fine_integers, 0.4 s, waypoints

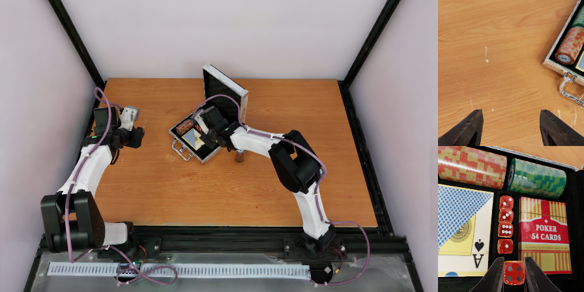R 426 50 68, 59 30 -74, 69 -67 28, 15. L 367 306 153, 68 -15 -72, -23 -97 -2, 46. Camera -178 1 952, 52 1 -85, 0 -100 -1
42574,5036,6753,-26263,-12801,-11181,1456,36680,30602,15304,28320,-3385,11427,4585

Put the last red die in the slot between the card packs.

42634,4968,5531,-26622,-12519,-11146,0,36685,30576,15304,28309,-3414,11434,4592
